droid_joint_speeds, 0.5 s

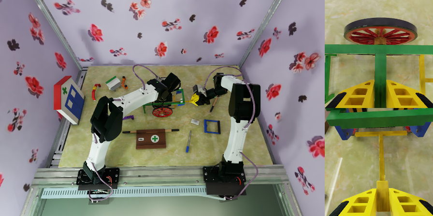R joints -2 130 92 -60 -55 -99, 405 -195 54, -3 82 -57, 100 3 -1, 14. L joints -46 124 104 -48 -22 -43, 400 -8 107, 51 2 -86, 4 -100 0, 12. Camera -106 -5 847, 50 -1 -86, -1 -100 0

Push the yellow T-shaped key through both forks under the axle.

[0.07, -0.03, -0.02, 0.08, 0.00, 0.08, 1.00, -0.01, 0.01, 0.01, -0.01, 0.00, -0.01, 1.00]
